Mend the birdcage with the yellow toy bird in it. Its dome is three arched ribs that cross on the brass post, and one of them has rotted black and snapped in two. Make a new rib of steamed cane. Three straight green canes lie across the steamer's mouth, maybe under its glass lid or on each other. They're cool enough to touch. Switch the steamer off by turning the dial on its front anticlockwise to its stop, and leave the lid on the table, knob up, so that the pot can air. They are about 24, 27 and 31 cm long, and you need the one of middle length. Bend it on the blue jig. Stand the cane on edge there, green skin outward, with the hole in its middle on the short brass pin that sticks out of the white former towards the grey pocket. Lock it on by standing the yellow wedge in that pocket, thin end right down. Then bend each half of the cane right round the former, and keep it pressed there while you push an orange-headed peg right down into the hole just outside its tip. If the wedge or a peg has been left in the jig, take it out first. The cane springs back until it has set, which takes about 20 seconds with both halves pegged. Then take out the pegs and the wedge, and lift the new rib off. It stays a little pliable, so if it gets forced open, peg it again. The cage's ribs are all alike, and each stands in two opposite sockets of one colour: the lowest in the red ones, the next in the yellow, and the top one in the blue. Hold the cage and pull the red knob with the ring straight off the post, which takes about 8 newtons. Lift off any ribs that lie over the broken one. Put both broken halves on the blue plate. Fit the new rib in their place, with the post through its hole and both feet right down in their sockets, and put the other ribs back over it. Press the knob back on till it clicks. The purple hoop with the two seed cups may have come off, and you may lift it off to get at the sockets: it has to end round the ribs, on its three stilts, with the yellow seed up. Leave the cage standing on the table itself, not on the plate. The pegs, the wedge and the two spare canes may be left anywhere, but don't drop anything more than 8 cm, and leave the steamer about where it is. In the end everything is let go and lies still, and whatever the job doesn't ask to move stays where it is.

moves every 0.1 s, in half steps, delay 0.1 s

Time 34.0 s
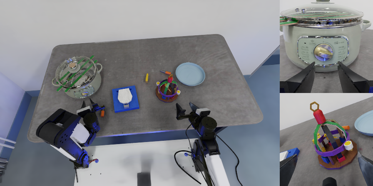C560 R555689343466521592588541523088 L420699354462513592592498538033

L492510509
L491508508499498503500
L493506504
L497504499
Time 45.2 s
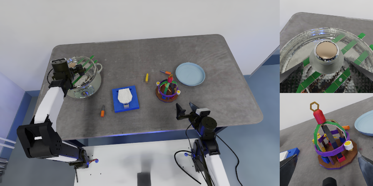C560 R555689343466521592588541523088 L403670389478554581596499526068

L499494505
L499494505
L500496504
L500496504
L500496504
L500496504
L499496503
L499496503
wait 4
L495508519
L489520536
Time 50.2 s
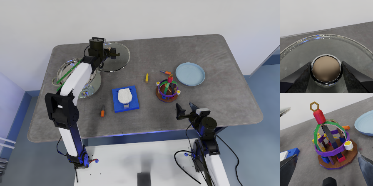C560 R555689343466521592588541523088 L456665420516552584598499481045

L556456526514512497490
L554464527514512497490
L557472536514512497490
L556474537514510497490
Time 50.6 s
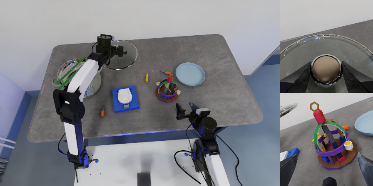C560 R555689343466521592588541523088 L467666425523551583596499473045

L545496534514508497490
L531512538514506497490
L519512542516502496490
L512514541516500496490
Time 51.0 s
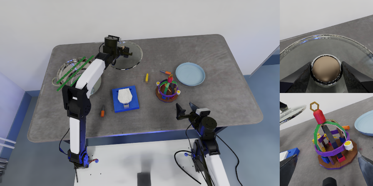C560 R555689343466521592588541523088 L473676429527553580595499469045

L509512543518498495490
L506514547519498494490
L502500536518498495490
L499502535516498496490
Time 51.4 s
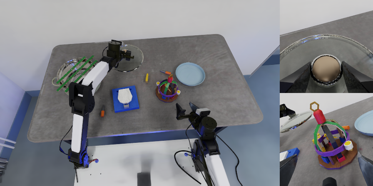C560 R555689343466521592588541523088 L474688434526553580595499469045

L500506541518498495490
L500516548519498494490
L501520543518498495490
L503512537518498495490
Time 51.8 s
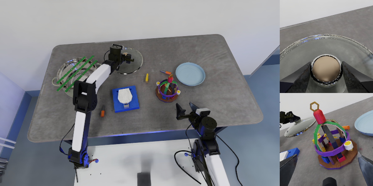C560 R555689343466521592588541523088 L472700438525553581596500470045

L508492530519500494490
L508480526519500494490
L505480518515500494490
L504488511510500497490
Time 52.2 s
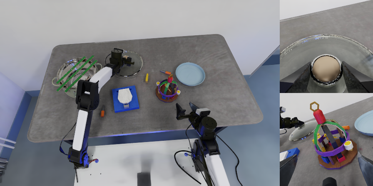C560 R555689343466521592588541523088 L473706440525552581596500471045

L502492508506500499490
L502488508506500499490
L502484508508500498490
L502490508506500499490
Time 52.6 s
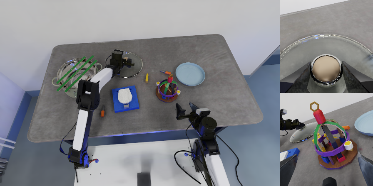C560 R555689343466521592588541523088 L473709440525554580596500471045

L501494506503500498490
L500498504
L499504503500498500490
L501504502
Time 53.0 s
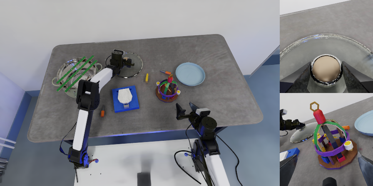C560 R555689343466521592588541523088 L473709440526554581595499470045

hold
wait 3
L499502503500500500524
L497502502500500500524
L491470468500500500520
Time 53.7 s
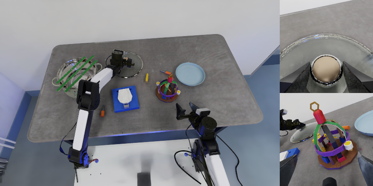C560 R555689343466521592588541523088 L473709440525553581596499471065

L484444431
L491400427
L502376439
L504390438
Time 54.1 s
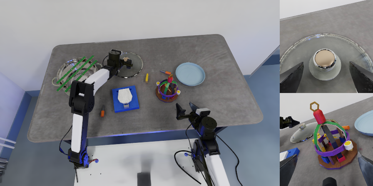C560 R555689343466521592588541523088 L471693429525552582595500470068

L501406433
L486420432492500502465
L475428431490502503465
L452462440489504504478
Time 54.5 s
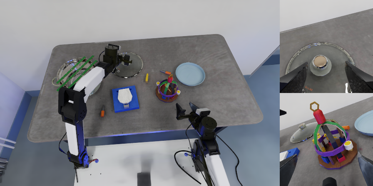C560 R555689343466521592588541523088 L470675417525553581595500470037

L435490447486506503500
L433508455485508506500
L436508456487510505500
L440508456489512504500
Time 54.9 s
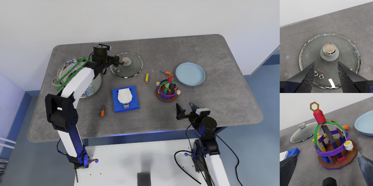C560 R555689343466521592588541523088 L459674410525559577595501468033

L433510455487512505500
L453508467490510503500
L455506466490510503500
L449508460489512504500
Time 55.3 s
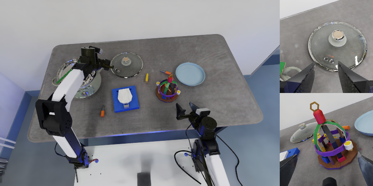C560 R555689343466521592588541523088 L447675404528564572593501463033

L433508455487510505500
L454506464490508503500
L458508462489510501500
L451508459489512501500
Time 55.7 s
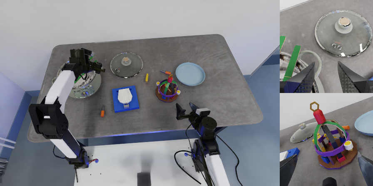C560 R555689343466521592588541523088 L437676398528569566591502459033

L434508453488512502500
L456506463492510502500
L460506463491510500500
L451504459489512501500
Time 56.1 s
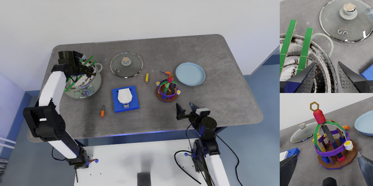C560 R555689343466521592588541523088 L426678393529573561590502456033

L437506453488512502500
L459504464491510500500
L466506464491510500500
L465506467491510500500
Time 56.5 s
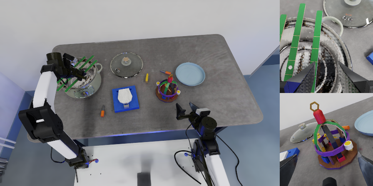C560 R555689343466521592588541523088 L415678387529577556588502452033

L461506467491508500500
L472508470490508499500
L481506474492508498500
L484504477494508497500
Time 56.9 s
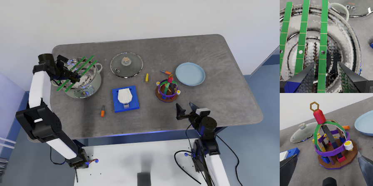C560 R555689343466521592588541523088 L407679383528581552586502450033

L495502482495506496500
L499506487497504495500
L501510490497504495500
L497514490495504496500
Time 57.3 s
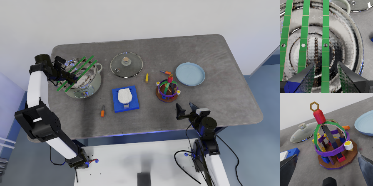C560 R555689343466521592588541523088 L405680382529581550585502448033

L495514491495504496500
L497512490495504496500
L500508491498504497500
L504504491
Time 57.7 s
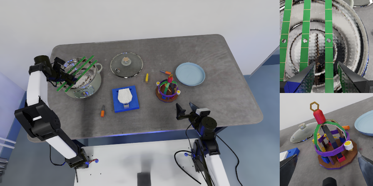C560 R555689343466521592588541523088 L403683382529582549585502447033

L507502492
L508500493
L508500493
L506498494
L506498494
L508498493
L508500493497502495500
L508500493499502494500
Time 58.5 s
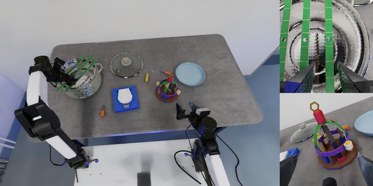C560 R555689343466521592588541523088 L403683382529582549585502447033

L507500492499502494500
L507500492497502495500
L507498492
L507500492
L507502492
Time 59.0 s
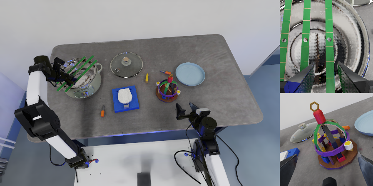C560 R555689343466521592588541523088 L403683382529582548585501447033

L507502492
L507502492
L506500494
L506500494
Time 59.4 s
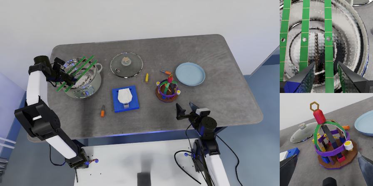C560 R555689343466521592588541523088 L403683381530583548584501446033

L506500494
L506500494
L506500494
L506500494
L506500494
L506500494
L506500494
L514512504
L523526512
L525534520
L522534522
L511520515
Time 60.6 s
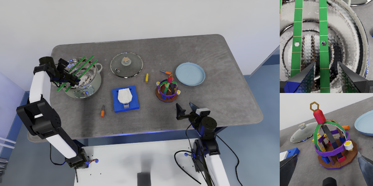C560 R555689343466521592588541523088 L407688384532582547583499445033

L504508507
R477498508498486492460 L498502501500498500468
R457496518497472486460 L500502500500498500468
R444484523501462481460 L503480494502500499482
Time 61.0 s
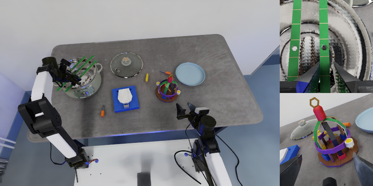C560 R551691345461527588588540527055 L407689385531582548584500446013

R442476524505458481472 L506460487503502501488
R449480520504462484484 L518464460510508506488
R453484515504468486494 L529482438515512510488
R459488512504472486500 L535496432518516511490
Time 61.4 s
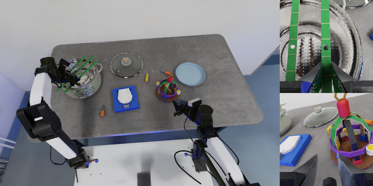C560 R542689349445533577583532546027 L410685378531581550582504443013

R460490514501472486500 L533498437521516513490
R461492516501472486500 L532496438524518514490
R461494513499472487500 L530494444522518515490
R457496513498468485500 L534496446525520516490
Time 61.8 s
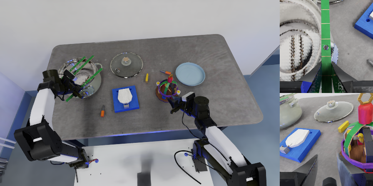C560 R535688352436538567577526559026 L416686365530577556575517436013

R449496515496464481500 L540498445529522518490
R444496516497460479500 L542498453531524519490
R445498513495458480500 L541496463534526520490
R445500513495458480500 L539498471532524521490
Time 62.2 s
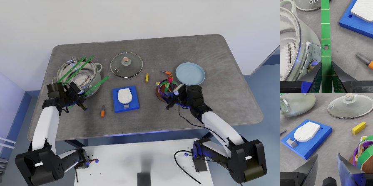C560 R525686356428548550564519575026 L424687355531570564563536431013

R447502512495458480500 L537498476532524521490
R447502512495460480500 L536496482533524522490
R449502511494460481500 L535496485535524521490
R448502509494458481500 L537496488535524521490
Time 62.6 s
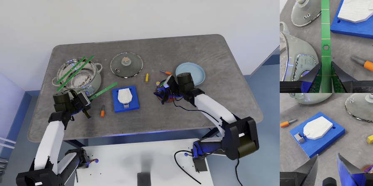C560 R515685360425558530546514588026 L432688351534561572546556431013

R448504509491458480500 L536496491534524520490
R448504506491458480500 L535496494532524521490
R450504505491458480500 L536494495535524521490
R452504504491458480500 L539494501535524521490
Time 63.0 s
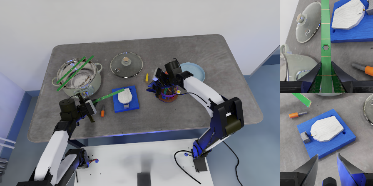C560 R505684365428568510525512596026 L440689348539551576527573437013

R452504504491460480500 L541494504534522520490
R458516499491470484500 L544494509534522520490
R464528493491478489500 L546494513534522520490
R482524492494488494500 L551492524537522520490
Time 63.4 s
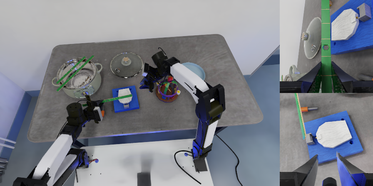C560 R496685366434575494506514599026 L449690349546542578508586449013

R494514494496494498500 L555492531537522520490
R500508496 L555490544535520517490
R501506497 L554486550531518514490
R501508497 L548484548528514512490
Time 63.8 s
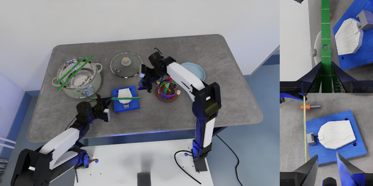C560 R495686366435575492504514599026 L460691356553534578491593465013

R501508497 L528482530519508505490
R501508497 L523488524515506505490
R501508497 L524492526515506505490
R501508497 L524494526512506505490
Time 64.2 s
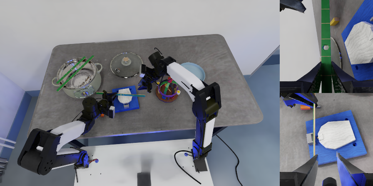C560 R495686366435575492504514599026 L466691361556530577485595474013

R500506496 L519492521511504503490
R501502497 L516490516509504504490
L511494512508504502490
L511496512508502502490
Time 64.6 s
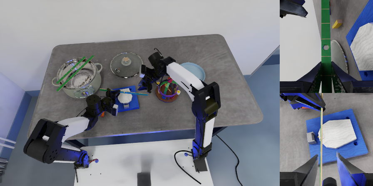C560 R495687366435576491504515599026 L469690365558527577482596480013

L512496509505504501490
L510494510505502501490
L510494510505502501490
L507496505
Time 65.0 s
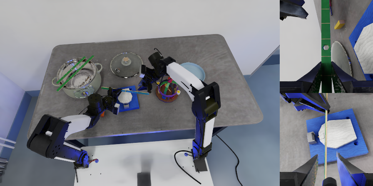C560 R495687366435576491504515599026 L472690367559526576480596483013

L502496503
L500496500
hold
L498496501
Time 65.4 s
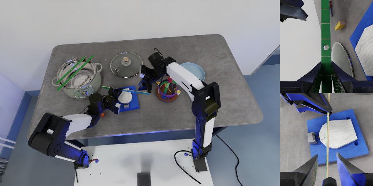C560 R495687365435575491504516599026 L472690367559526576480596483013

L498496501
L498496501
L497496499
L497496499
L498496501
L498496501
L498496501
L497496499
L497496499
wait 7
R485514497 L500500500
R472528495 L502500499
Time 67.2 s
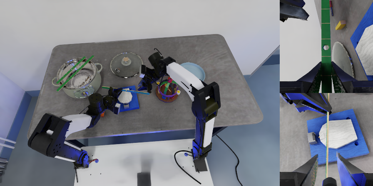C560 R495687365435575490503516599026 L472690367559525577480597484013

R463536496
R465534499
R480520505
R492506507
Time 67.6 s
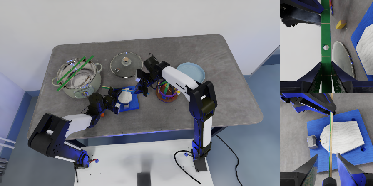C560 R489694363435575489502516599026 L472690367559525577480597484013

R499500507502504499474
R499500507502504499474
R499500507502502499488
hold
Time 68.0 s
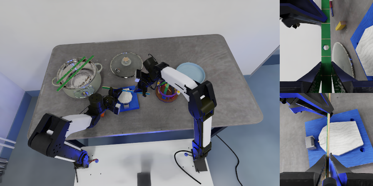C560 R489694364435575490503516599003 L472690367559525577480597484013

hold
hold
L501500502500502500518
L501500502500502500518
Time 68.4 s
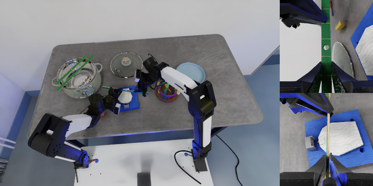C560 R488694364435575490503516599003 L472690367559525577480597484016

L500500500500502500514
hold
hold
hold
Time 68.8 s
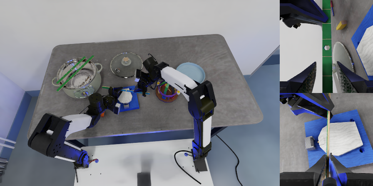C560 R488694364435575490503516599003 L472689367559525577480597484030

hold
L483496478
L463488455
L462486453
R499514487508492493498 L478506448500502509500
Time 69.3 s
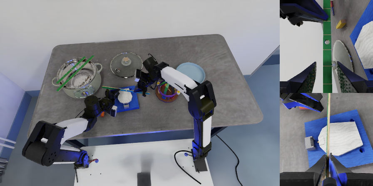C560 R488694364435575490503516599003 L467687361559524577481597485030

R497528474514484485498 L493524439503504517500
R495532466518478483498 L497528437506506522500
R496524472517478486498 L494524448506504519500
R500518479514484488498 L493518463504502516500
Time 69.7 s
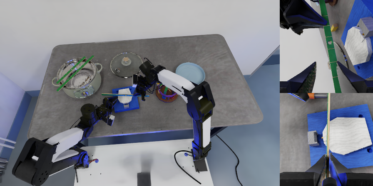C560 R487699360442581490496509599003 L466690351560527576472595488030

R501518481514486488498 L495510480501500511500
R500518479512486489498 L497504495
R499516482511486491498 L497504499
R500510488509490495498
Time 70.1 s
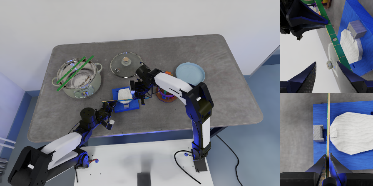C560 R487704356450586491487502599003 L465692347559529575467594489030

R501508493508494498498
R499508498504496500498
R497510499
R499512498
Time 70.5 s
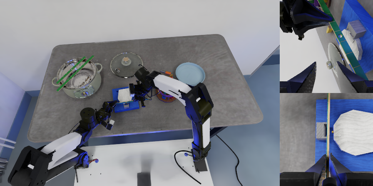C560 R487705355452587492485500599003 L465692347558530575467594489030

R501514497
R499508498
hold
hold
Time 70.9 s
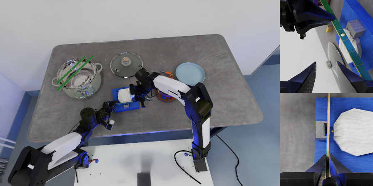C560 R487707355452587492484500599003 L465692347558530576466594489030

hold
R497506499503496498498
R495512503503494498498
R497520502503494498498
R499520503
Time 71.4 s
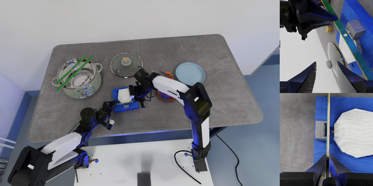C560 R487709356452588492482499598003 L465692347558530576466594489030

R499516503
R499516503
R501516502
R504516502
